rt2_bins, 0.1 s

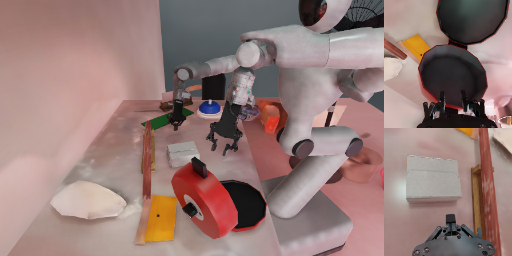R 564 -157 106, 28 62 -74, 95 -6 31, 0. L 532 269 274, 33 14 -93, -66 74 -12, 28. Camera 762 745 646, -25 -82 -51, -95 30 -1

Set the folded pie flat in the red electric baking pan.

0 128 128 128 128 128 128 255 129 121 124 120 130 132 51
